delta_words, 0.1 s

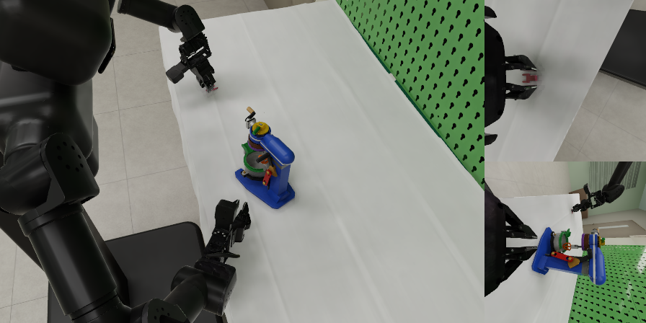R -3 975 592, 31 32 89, 94 0 -33, 15. L -136 1023 1166, 14 98 12, -64 0 76, 32. Camera 1050, 0 79 61, 100 0 0

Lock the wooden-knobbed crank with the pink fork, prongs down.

R right 0 open 1 L right 1 down 14 tipaway 0 close 3
